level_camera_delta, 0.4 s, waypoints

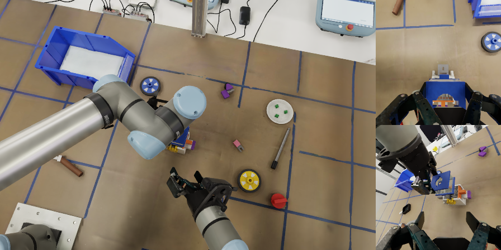R -10 758 96, -37 59 72, 82 57 -4, 86. L -71 806 244, -25 96 7, 26 0 97, 75. Camera 972, 0 95 31, 100 0 0

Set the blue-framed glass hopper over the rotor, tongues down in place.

R500500500500501500501 L501511500500501500474
